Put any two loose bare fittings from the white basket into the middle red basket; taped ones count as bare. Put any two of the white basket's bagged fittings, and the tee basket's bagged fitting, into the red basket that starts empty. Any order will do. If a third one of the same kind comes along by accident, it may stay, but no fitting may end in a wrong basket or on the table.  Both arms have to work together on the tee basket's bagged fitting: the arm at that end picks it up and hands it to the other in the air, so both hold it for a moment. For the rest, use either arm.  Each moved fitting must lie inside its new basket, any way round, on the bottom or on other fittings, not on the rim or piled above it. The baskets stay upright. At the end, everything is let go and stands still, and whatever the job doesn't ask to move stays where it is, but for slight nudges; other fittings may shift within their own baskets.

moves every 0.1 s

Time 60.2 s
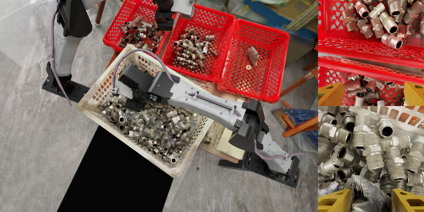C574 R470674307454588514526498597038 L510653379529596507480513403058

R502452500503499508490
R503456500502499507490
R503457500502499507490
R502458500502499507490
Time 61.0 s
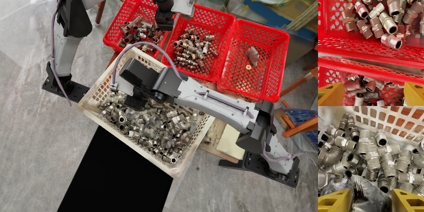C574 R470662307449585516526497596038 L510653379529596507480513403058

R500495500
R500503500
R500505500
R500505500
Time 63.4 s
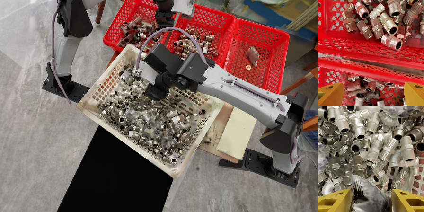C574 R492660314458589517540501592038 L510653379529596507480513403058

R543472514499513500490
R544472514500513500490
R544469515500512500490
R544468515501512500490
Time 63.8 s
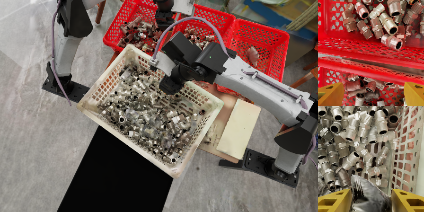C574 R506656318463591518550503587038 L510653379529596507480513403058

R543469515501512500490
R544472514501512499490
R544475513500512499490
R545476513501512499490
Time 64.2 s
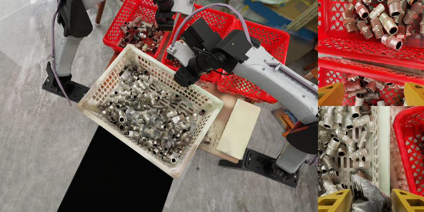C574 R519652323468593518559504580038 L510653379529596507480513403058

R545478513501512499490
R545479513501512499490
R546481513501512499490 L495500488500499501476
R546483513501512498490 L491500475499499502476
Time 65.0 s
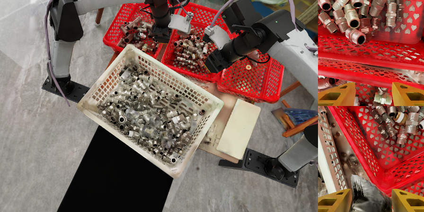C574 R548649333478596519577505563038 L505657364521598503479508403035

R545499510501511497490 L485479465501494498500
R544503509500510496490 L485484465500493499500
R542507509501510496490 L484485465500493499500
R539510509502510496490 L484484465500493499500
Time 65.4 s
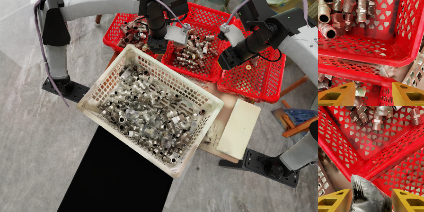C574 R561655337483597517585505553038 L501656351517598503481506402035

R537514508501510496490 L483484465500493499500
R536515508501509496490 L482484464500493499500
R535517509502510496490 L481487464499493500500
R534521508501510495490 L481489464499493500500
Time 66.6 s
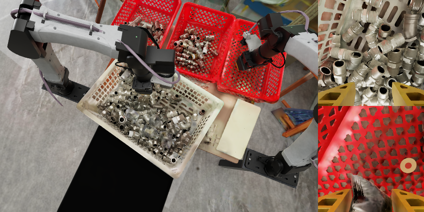C574 R592681346497599515597499525038 L486659312507600500490500400035

R519524500497507495490 L489496480499493498500
R513522498498505496490 L490495483499493497500
R508519499499503497490 L491495484499494497500
R507520498499503497490 L490495480499495498500
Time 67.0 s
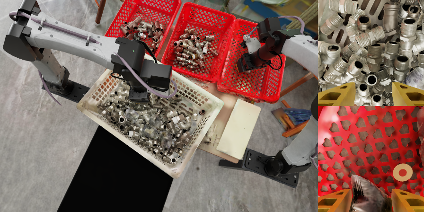C574 R595687347499599514597498522038 L483661304505600499494500400035

R507516496498503497490 L494494486499496497500
R507511496498503497518 L495494490499496497500
R506506497499503497518 L494495492499496497500
R506504498500503497516 L494495491499497497500
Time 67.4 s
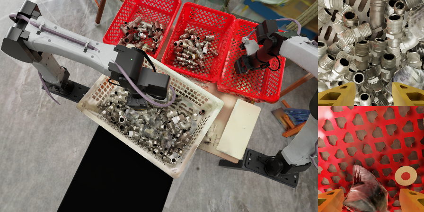C574 R595690347499599513597498522054 L482662300504600499496500400035

R506504498500503497500 L495495491499497497500
R506504497500502497500 L496494492499497497500
R505504496 L496494493499497497500
R504502498 L496495493499497498500
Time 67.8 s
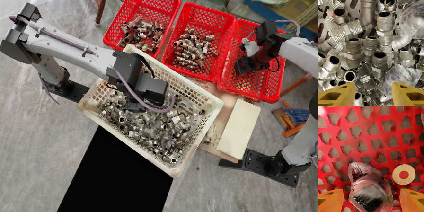C574 R596691346501599512598496521055 L481662297504600499497499400035

R502500500 L496495495499498498500
L497495497499498497500
L498495499499498497500
L498494500499499498500
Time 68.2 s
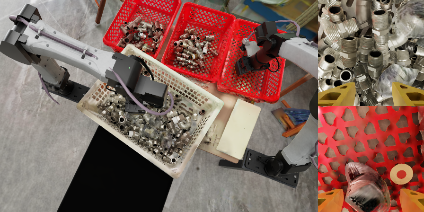C574 R597691346502599512598496520055 L480662296503600499498499400035

L498494501499499497500
L498494501499499497500
L498493501
L500494500
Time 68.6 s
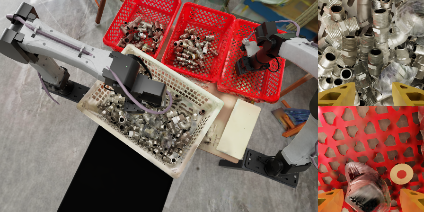C574 R597691346502599512598496520055 L480661296505600499498499400035

L500497500
hold
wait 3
R500484499 L501513499
R500469498 L503526498
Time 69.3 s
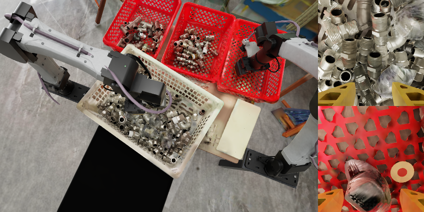C574 R597691344502600509598496520055 L481663296508600498499498400035

R499467501 L500525499
R498453511507500502500 L498524500501500503500
R497445510507500502500 L499525499501500504500
R497446508506500502500 L498526500501500504500
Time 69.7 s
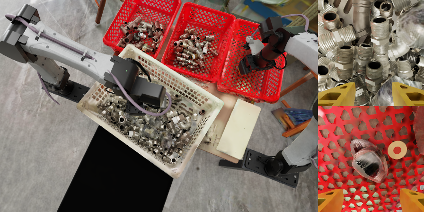C574 R597682342503600507598496521055 L481668295510599497499497400035

R493449501507498502500 L498530500501500505500
R489452491507496502500 L498533500501500505500
R490463491506496502500 L497528500501500505500
R485471484505494502500 L496520501501500505500
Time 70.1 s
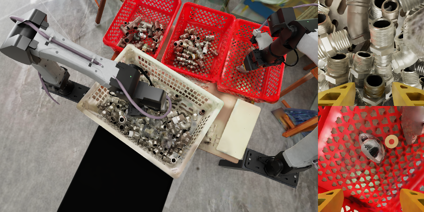C574 R596670340502599512598496522055 L481674295509600498499498400035

R482481474503492502500 L497513500501500504500
R480484465502490502500 L498510500501500503500
R479482464503489503500 L498510500501500504500
R478480466503488504500 L497510500501500504465
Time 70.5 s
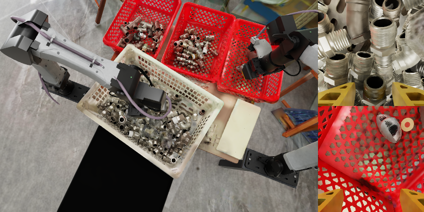C574 R591666330500599513596496529055 L481675295508600498499498400028

R477482466503488504500 L498509500501500503465
R477483465502488504500 L499506501501500502478
R478485463502489503500 L498506501501500502478
R478484463502489503500 L498497501501500502478
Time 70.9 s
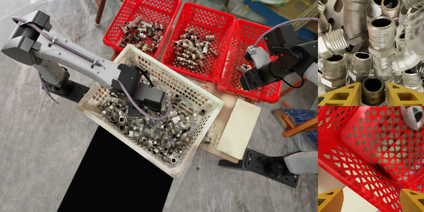C574 R585661319497599516592496539055 L481676295508600497499498400022

R479485462501489503500 L498489501
R479485462501489503500 L499476501
R480486462501490503500 L499465500
R485490474500494503500 L501470499
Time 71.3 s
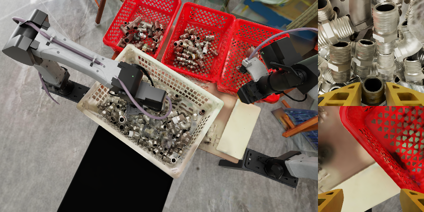C574 R578657308494598518587497550055 L479672296502600500499500400022

R487491477500495503500 L508466497498500495490
R488493477500495503500 L508461497498500494490
R487492475500495503500 L508459497498500494490
R490492481500497503500 L508464497498500493490
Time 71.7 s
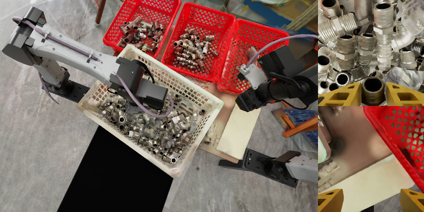C574 R575655302491598519584497554055 L479666296500600500499500400022

R492494484499497502500 L508472497497501493490
R493496484499497501500 L507477498498501493490
R493496484499497502500 L506479498498501494490
R493495486499498502500 L505479498498500494490
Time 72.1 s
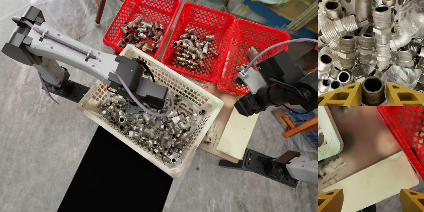C574 R573654299490598519582498557055 L480665296501600500499500400022

R494495487499498502500 L506480498498500494490
R494496487 L506480498498500494490
R494495487499498501500 L505482498498501494490
R495496489 L502489499499501496490
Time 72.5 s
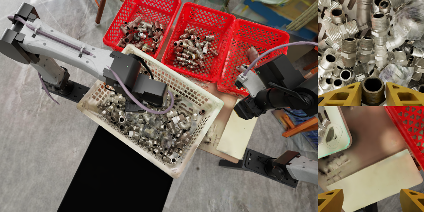C574 R571653296489598518581498558055 L481660295506600498499498400022

R496497492 L500496500
R498497495
R498497495
R499497495
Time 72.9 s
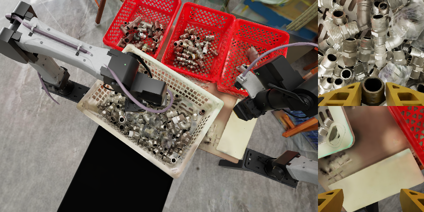C574 R571653295489598518581498558055 L481659295507600498499498400022

R499497495
R499497497
R499498498
R499499499
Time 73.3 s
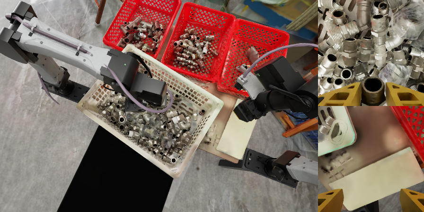C574 R571653294489598518581499559055 L481659295507600498499498400022

R498499500
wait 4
L508497510
L516492520501499499490
L525489527501500497490
L529490534501499497490
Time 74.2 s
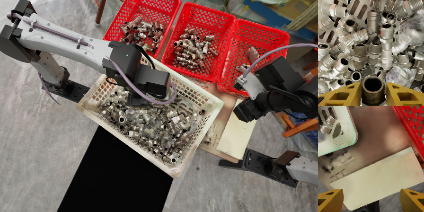C574 R571653294489598517581499559055 L485655300510600498499498400022

L528492535502500498490
L527492535
R486501500501497501507 L528492535502501498490
R473503499501494501507 L529492535502501497490
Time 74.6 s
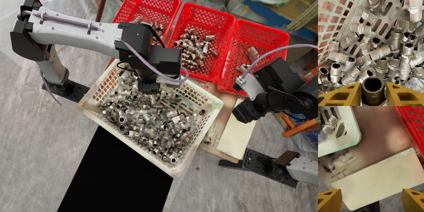C574 R568653293488598517579499561060 L493651310512599499500499400022

R463505500502493502500 L528493536503501498490
R460507501502494501500 L527495536503501498490
R460507501501495501500 L528497537503501498490
R460507502502495500500 L528498538502501498490
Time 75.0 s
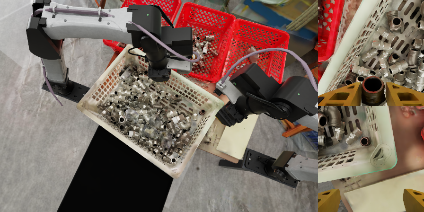C574 R554655292483597517573501569061 L502647320516599500499501400022

R460507503502495500500 L528501539502501498490
R460507503502495500500 L528503538502501498490
R461507504503495500500 L527510537502500499490
R461508504503495500500 L527515536502500499490
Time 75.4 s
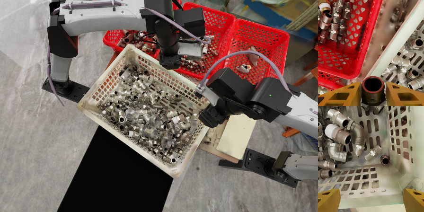C574 R540657292480597516567502575061 L511647331520598502499503400022

R461508504503495500500 L525522535501500499490
R460508504503494500500 L524526535501500498490
R460508504504494500500 L525529533501500497490
R459509504504494500500 L524531531501500497490
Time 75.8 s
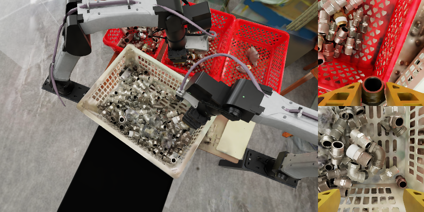C574 R526658291477596515560502580061 L519654341523597504499505400022

R460509504504494500500 L522533529501500497490
R460509504504494500500 L521535529
R460510504504493500500 L519537529500500498490
R459510504504493500500 L519540529500500498490
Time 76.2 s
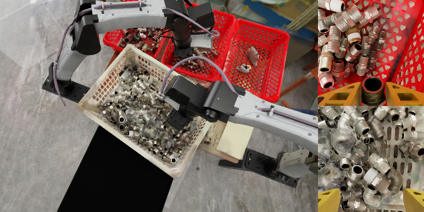C574 R512660291474596515554502584061 L526663349527596507500507400022

R459511504504492500500 L517539526
R459511504504492500500 L513540521499500500490
R459511503504491499500 L511540515
R459512503504491499500 L509537510
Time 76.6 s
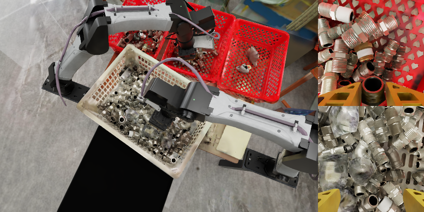C574 R497662291471595514548501588061 L531672354529595508499509400022

R474511503503493499500 L504528507
R478511503503494498500 L499523505497499502518
R478510503503494498500 L496521504497499502518
R475510502503494499500 L496520504497499502515
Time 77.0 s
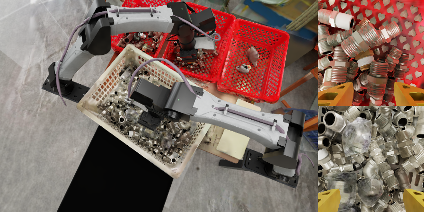C574 R488663291469594514543500590061 L532674355530595508499509400039

R484512501502495498500 L495519504497499503500
R487512502502496498500 L496516504497499502500
R488510503502496498500 L497515504498499502500
R488510503502496498500 L497513502
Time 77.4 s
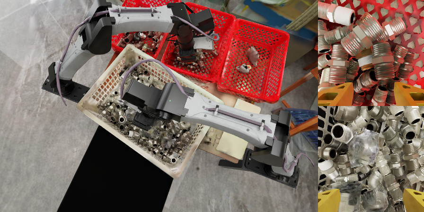C574 R483663291468594514540500592061 L531677356529595507500507400039

R489512502502496498500 L498509500
R490512502502496498500 L500503499
R491512502501497498500
R491511502501497498500
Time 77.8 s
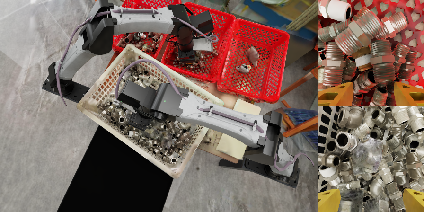C574 R480664291468594514538499592061 L531679356528596506500507400039

R492511502501497498500
R495511501502497498500
R498511501501498498500
R499511502501498498500
